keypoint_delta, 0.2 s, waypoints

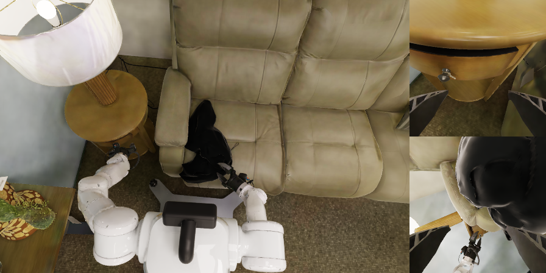R 95 1319 322, -68 28 68, -5 90 -43, 86. L -449 1372 470, -17 72 67, 94 -9 33, 86. Camera 1310, 1 93 37, 100 -2 0

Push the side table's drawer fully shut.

L487496514498497502498497502
